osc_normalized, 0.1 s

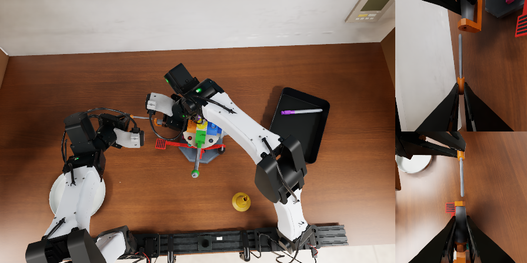R 360 115 159, 4 55 -84, 98 -17 -7, 19. L 376 237 170, 77 -38 -51, -52 10 -85, 10. Camera 30 31 903, 37 -2 -93, -5 -100 0

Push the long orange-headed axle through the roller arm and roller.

[0.000, 0.003, 0.000, 0.000, 0.000, 0.000, 1.00, 0.000, 0.000, 0.000, 0.000, 0.000, 0.000, 1.00]
